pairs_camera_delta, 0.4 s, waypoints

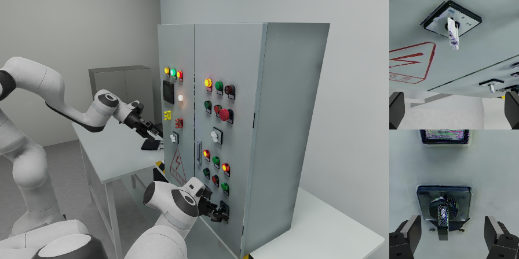R 92 314 946, 70 38 60, 52 32 -80, 56. L -193 35 1193, 79 61 5, 33 -36 -87, 85. Camera 835, 0 -92 -38

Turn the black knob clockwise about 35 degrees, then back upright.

R: position x=-9 y=+1 z=+4 rotation rx=+0.6 ry=-0.2 rz=+0.5 | L: position x=+13 y=+3 z=+0 rotation rx=-3.3 ry=-4.0 rz=-2.8
